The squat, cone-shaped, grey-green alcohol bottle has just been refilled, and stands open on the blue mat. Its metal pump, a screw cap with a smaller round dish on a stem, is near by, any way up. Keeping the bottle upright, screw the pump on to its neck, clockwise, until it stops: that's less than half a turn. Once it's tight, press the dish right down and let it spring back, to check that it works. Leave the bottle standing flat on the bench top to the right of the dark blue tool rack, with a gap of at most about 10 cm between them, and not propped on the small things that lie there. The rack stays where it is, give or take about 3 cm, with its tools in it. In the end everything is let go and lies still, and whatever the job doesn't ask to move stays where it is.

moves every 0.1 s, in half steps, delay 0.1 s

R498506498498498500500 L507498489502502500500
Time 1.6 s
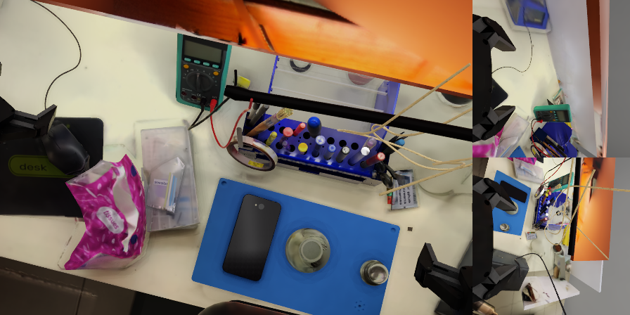C581 R580693255505582558600499493107e610666158 L428729318549560563580498440107e418681200

R496514497496496499495 L513496480502504498500
R496516497494496499495 L513496478
R496514497494496499492e523482507 L513496478502504498500
R496514497494496499494e525480507 L515496474502506498500e491486477
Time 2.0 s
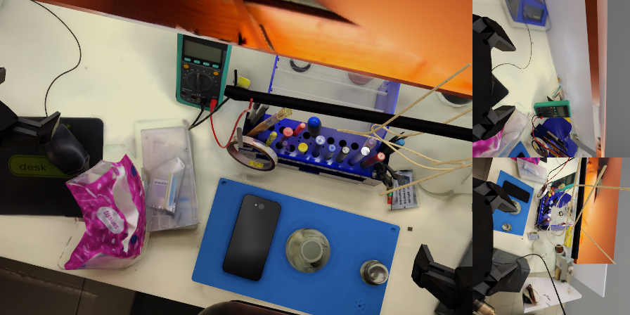C581 R579695254504583555600499495101e612665159 L431728314552559562578498437107e418680197

R495518495494494499500 L514496472502504498500e489484475
R494518497494494499500 L514496472502504498500
R494518497494496499500 L516498472502506498500
R496516497494496499500 L517498474502506498500
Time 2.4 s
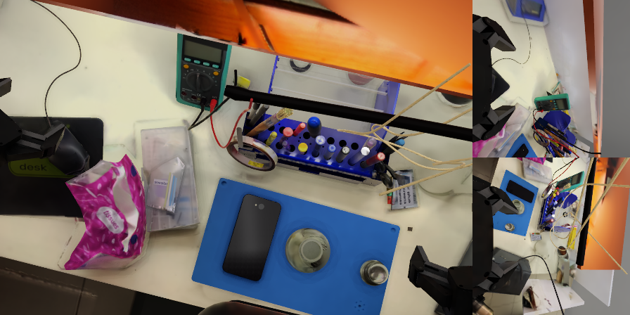C581 R578699253503586551600498499098e615663161 L434727309555557561576497435107e417677193

R496514497494496499500e519486510 L513496478
R496514497494496499495e519484510 L513496476502504498500e487482480
R496516497494494499495 L515494474501504496500e483478478
R496516497494496501500 L514500470500506498500
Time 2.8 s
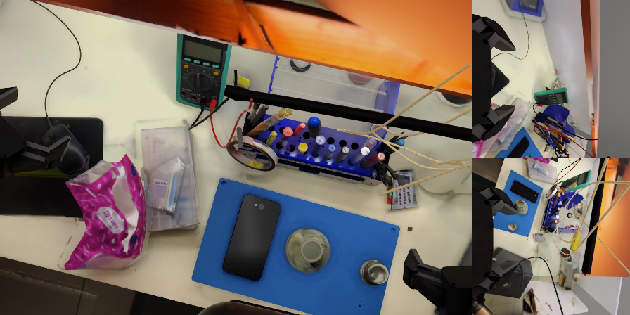C581 R577702252502588547600497502094e618662163 L437725305558554561574497433107e416675189

R496516497494496499500 L517498474502506498500
R494518497494494499500 L519496473502506498500
R494516497494494499500e518486514 L519496473502504498500
R496516497494496499500e520482513 L519496473502504498500e487478480
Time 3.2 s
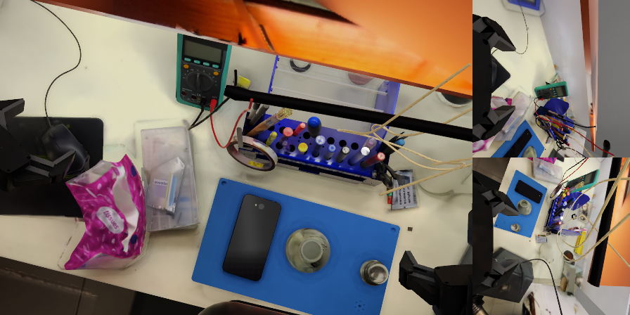C581 R575706252500590543600497506093e620661165 L440724300561553560571497430107e415672185

R498512498 L515498478502504498500e482478486
R496514499496496501495 L513500474500506498500
R494516497494494499495 L515498474502506498500
R496516497494494499500 L517496474502506498500
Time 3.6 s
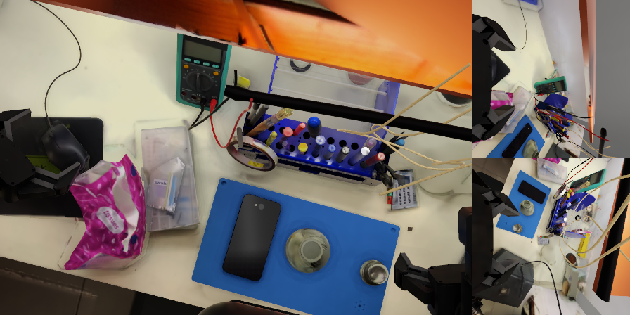C581 R575709251500592540600496509089e622659168 L443723295563550559569497428107e414669181

R496516497494494499500e514488516 L516496472502504498500
R496516497494496499500e517486518 L518496471502504498500e488478483
R496516497496496499500 L518498471501506496500e482476486
R496516497494496499500 L516498472500506498500
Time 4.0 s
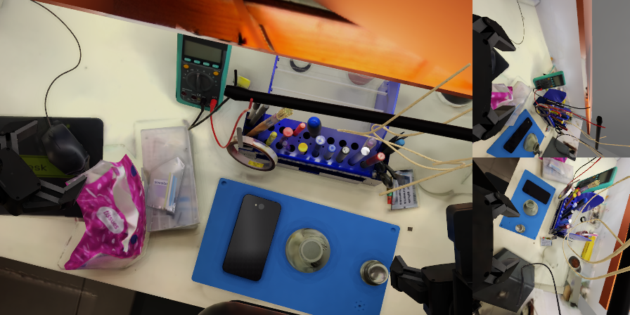C581 R574712250499593536599496512088e624658172 L446722290567548557566497425107e414666178

R496512497494496499500 L511500476500504498500
R496512501496496499495 L515498478
R496516499496496499495e510492517 L517500476502504498500
R494518497494494501500e511492519 L521498475502506498500e489480491
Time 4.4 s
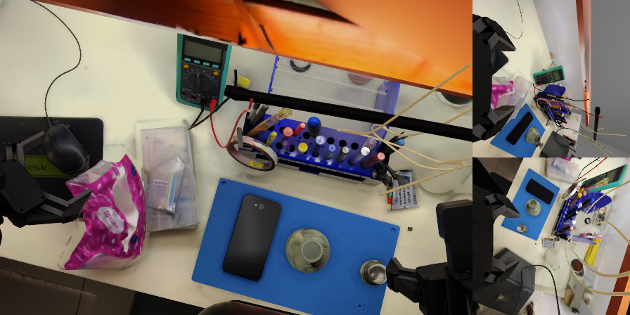C581 R573714250499594533599496515086e625659174 L448722287568547556565497424107e413664176

R497516496494494499500 L519500475502506498500e483478492
R496516497494496499500 L519498473502506498500
R494516497494496499500 L519500473
R494516497494494499500 L519498473500504498500
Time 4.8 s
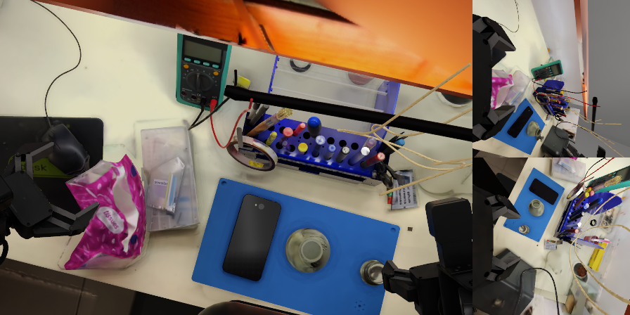C581 R572718248499596528598496519084e626659177 L452721281571545555562497422107e411661174

R494512499e508494517 L515498480e491486495
R494512499496498501494e510492517 L516502484502504498500e490486497
R497514496494496499494 L522502481
R496516497494494499500 L523506479500502498500
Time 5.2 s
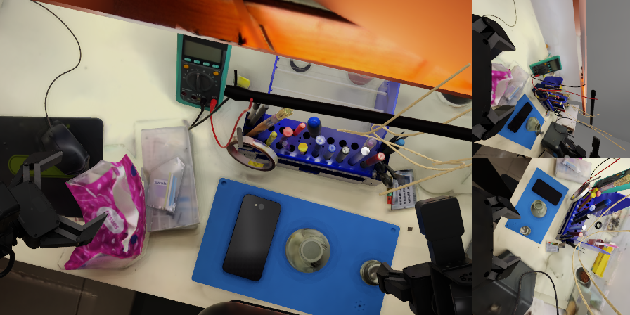C581 R571721248498597524597496522079e626659181 L456721278573543553560497420107e411659172

R494516499494494499500 L526502480502504498500
R494516499494496499500 L526502480
R494516499494496499500e502500518 L524504481502504498500e492488497
R494516497494496501500e505496520 L526502480e488488500
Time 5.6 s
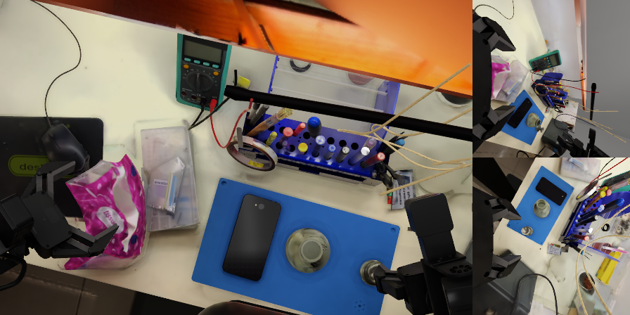C581 R569725247498598520597496526078e625661184 L461721274575541552558498419107e412658171

R498510498 L516504484
R498512498496496499495 L520504485500502498500
R496514497494494499495 L524504485502504498500
R494516499494496499500 L526504484
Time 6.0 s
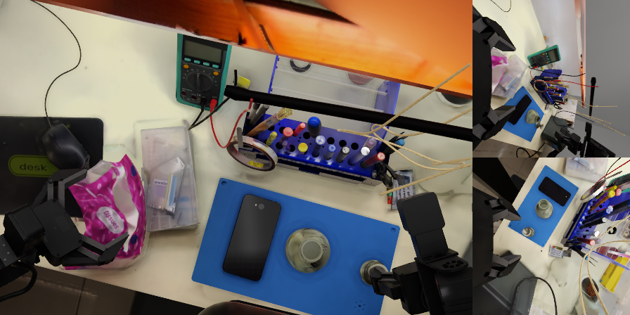C581 R569727246498599516596497529074e625661187 L465722271576540551556498417107e411657170

R494516499496496499500e503498520 L524506485
R492516497494496501500e505494522 L526504484502502498500e494496501
R497516496494494499500 L528504482e490496503
R496516497494494499500 L526508480500504498500
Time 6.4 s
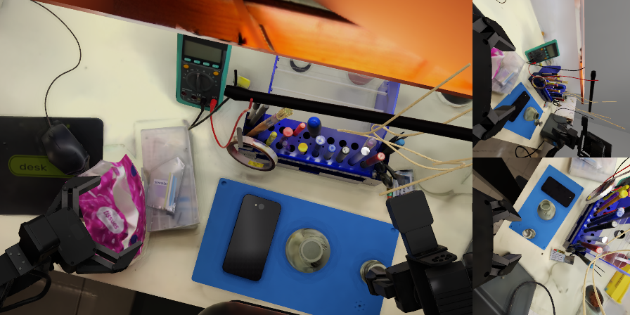C581 R568731245499599512595498532074e625662190 L470722268577539551556498417107e412656170

R494512499 L520506485
R496512499496498499500 L520504487500504500500
R496514497496496499500e505494522 L524504487
R494514497494496501500e505492524 L526502486502502498500
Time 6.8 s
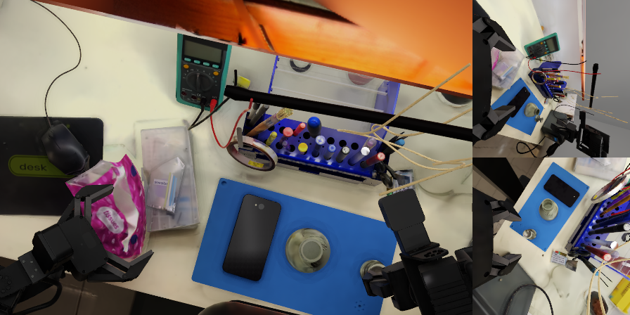C581 R566734245498600508594499534074e624663192 L474724265578539549554498416107e412656170

R500512500496496499500 L528502484
R496514499496496499500 L526506484502502498500e497500504
R494514497494494499500 L526504484e493500507
R494514497494496499500e499498524 L526506482500504498500
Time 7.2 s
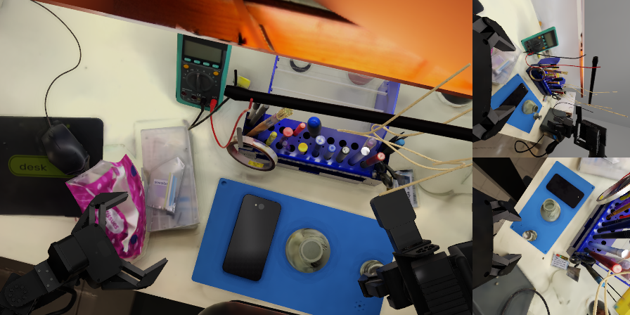C581 R566737244499600504593499538074e624663196 L479724262579537549553499415107e412657169

R496510501e505492522 L522504487
R500508500498496498500 L521504489502504500500
R500506500 L524504487
R496506501 L526504486502502498500
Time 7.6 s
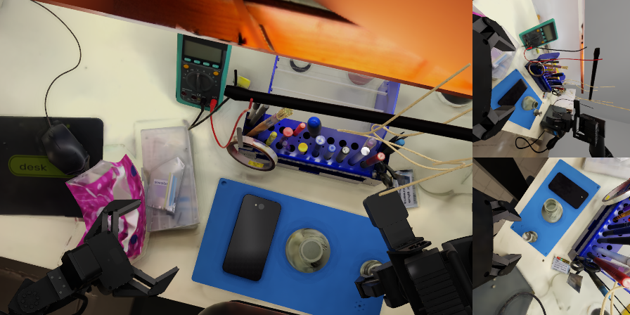C581 R565738244500600502592499539074e624663199 L484725259581536547550499414107e413657170

R498506498498498500500 L526504484
R498506498e504492516 L524506485502502498500e497504506
R496506499496498501500e504492518 L526504484e495504507
R502504502 L526506484500504498500
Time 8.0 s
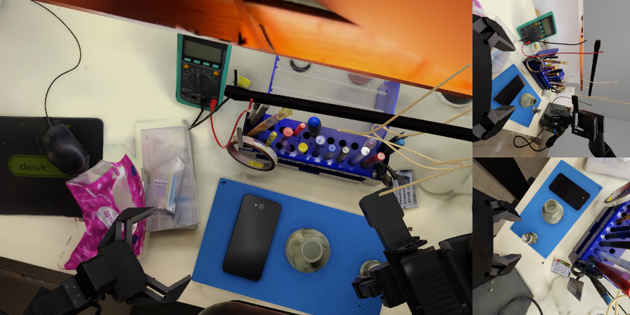C581 R565740243500600500591500540074e624663200 L489726256582535546550499413107e414658170

R500504500 L523504489
L521504489502504500500
L524504487
L526506486502502498500
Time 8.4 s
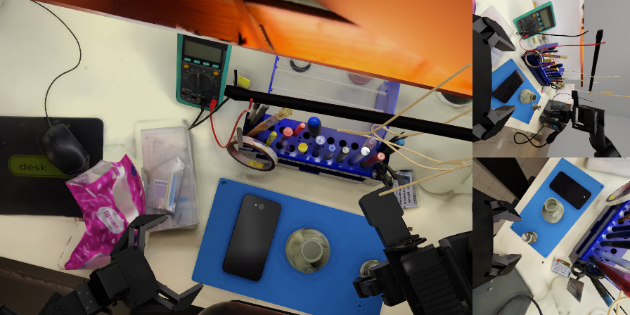C581 R565740243500600500591500541074e624662201 L493727254583534544547500412107e414659170

Re503492510 L526506486
Re506492511 L526506486502502498500e497506508
R503498504 L526504486e495506511
L526506484500504498500
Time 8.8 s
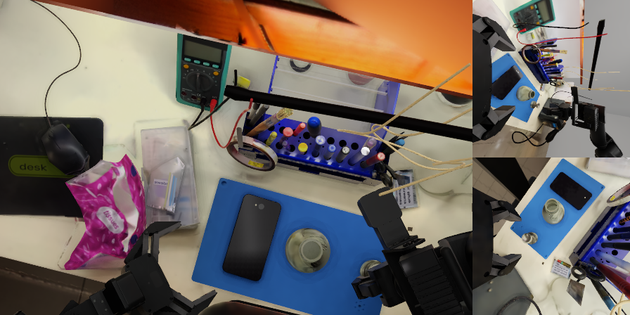C581 R565740243500600500591500541074e624661202 L498728251584532544547500412107e415660170

L519504489
L519508491
L523512491502502500500
L525514491
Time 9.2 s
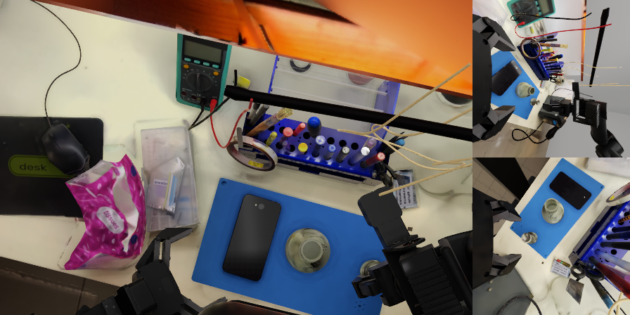C581 R565740243500600500591500541074e624661202 L502730248585532543545500411107e416662171

L523516493e502516514
L525516493502502498500e500516516
L527514490
L518510496
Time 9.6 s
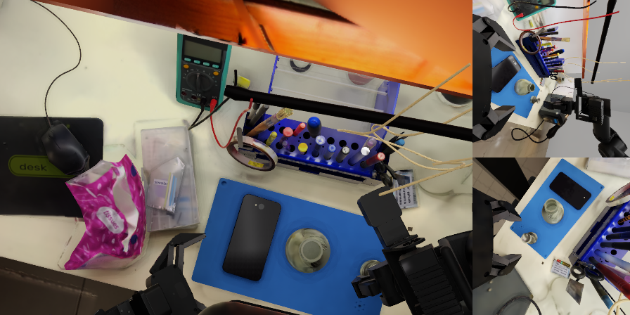C581 R565740243500600500591500541074e624661202 L507733247585531542544500410107e418665173

Re505492507 L516512498
Re505492509 L516520498
L520522499e503518520
L520522499e499518522
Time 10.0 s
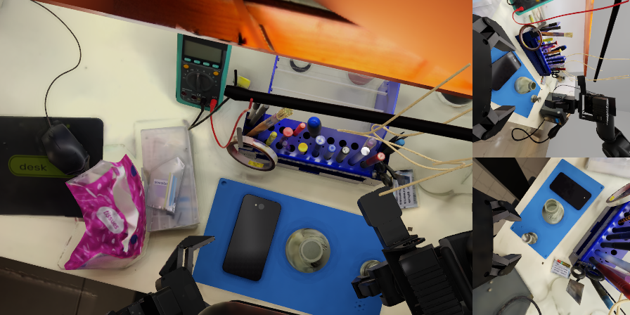C581 R565740243500600500591500541074e625660203 L510737246585531543545500411107e420668174

L520522497
L520520497
L516514500
L514512500
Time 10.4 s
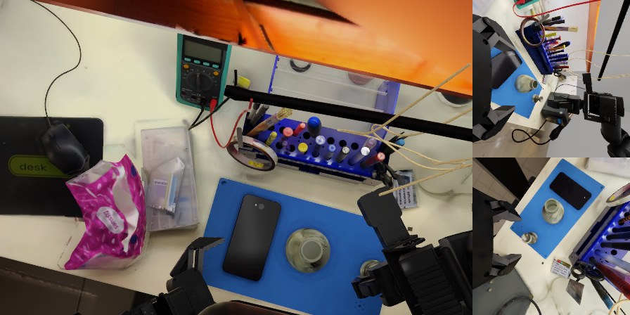C581 R565740243500600500591500541074e625660203 L513741246585531542544500410107e421671177

L514514500e498512518
L514516500e497514521
L512514498
L512512500
